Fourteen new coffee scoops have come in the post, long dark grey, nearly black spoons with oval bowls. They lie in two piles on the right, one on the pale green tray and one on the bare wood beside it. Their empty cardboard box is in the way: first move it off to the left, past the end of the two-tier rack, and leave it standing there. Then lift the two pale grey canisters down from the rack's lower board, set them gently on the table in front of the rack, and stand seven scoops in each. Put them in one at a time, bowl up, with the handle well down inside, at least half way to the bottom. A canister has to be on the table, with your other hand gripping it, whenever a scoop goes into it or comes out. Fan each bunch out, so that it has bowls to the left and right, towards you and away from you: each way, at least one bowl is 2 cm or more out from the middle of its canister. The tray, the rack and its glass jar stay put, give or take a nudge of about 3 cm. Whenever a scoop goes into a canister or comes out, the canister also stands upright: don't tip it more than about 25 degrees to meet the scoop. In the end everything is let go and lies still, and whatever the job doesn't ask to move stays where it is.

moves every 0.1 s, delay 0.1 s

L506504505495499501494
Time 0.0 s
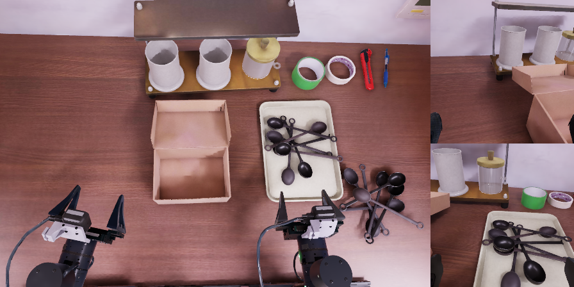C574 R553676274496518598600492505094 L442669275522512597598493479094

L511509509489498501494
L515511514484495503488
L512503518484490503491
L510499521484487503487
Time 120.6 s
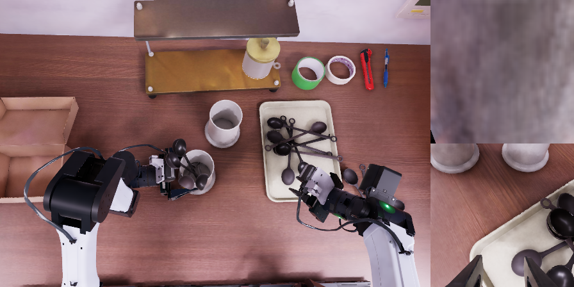C574 R555691281443569544555492583033 L494705291600505508508501400084

R555509506485518483500
R556508505485518483500
R557508505484518483500
R542504504489513487500
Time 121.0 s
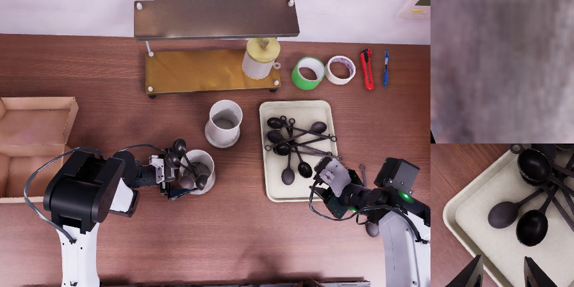C574 R571695282463585537568498573033 L494705291600505508508501400084

R542504503489513487500
R546504502487514486500
R540502503490512488500
R543503502488513488500
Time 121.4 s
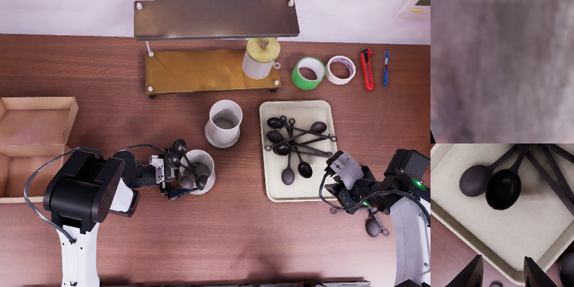C574 R580697283474592530574500567033 L494705291600505508508501400084

R545503501487513488500
R541502502490512489500
R539502500490511489500
R536500500490510489500
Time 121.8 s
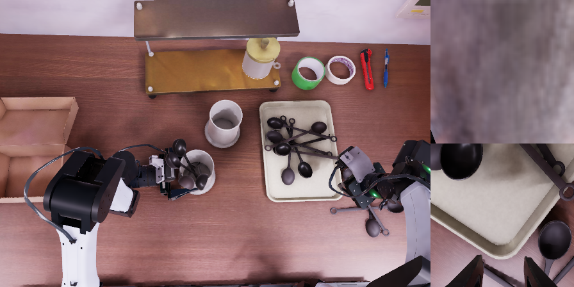C574 R590699283484597519580502559033 L494705291600505508508501400084

R536500502490509490500
R533500500491509491500
R527499500495507492500
R524498500496506493500
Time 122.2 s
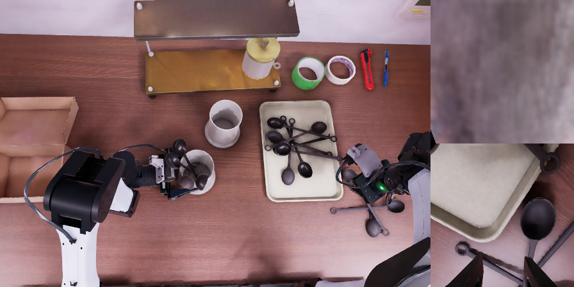C574 R598701283491599508584503554033 L494705291600505508508501400084

R521497500496506493500
R521498501496506494500
R520498500496505494500
R521498500496505494500
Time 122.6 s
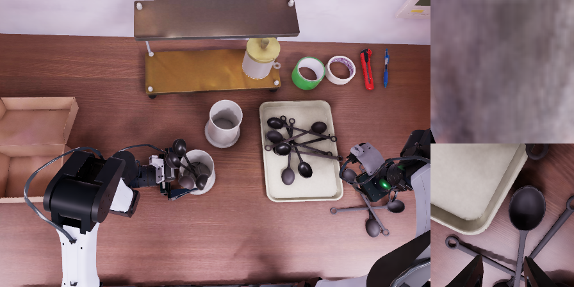C574 R601701283494600505586503552033 L494705291600505508508501400084

R521497500497505494500
R519497500498505495500
R515497500498504496500
R512496500499504496500
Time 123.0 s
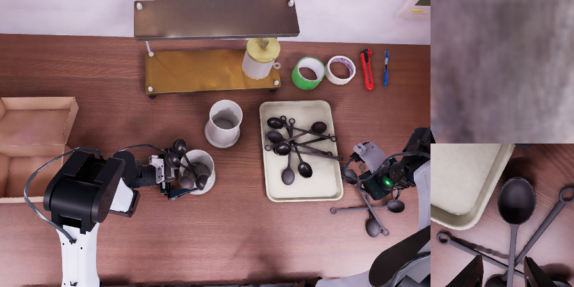C574 R604702282496600501587503550033 L494705291600505508508501400084

R511496500500503496500
R511496500500503497500
R510496501500503497500
R509496501501502497500
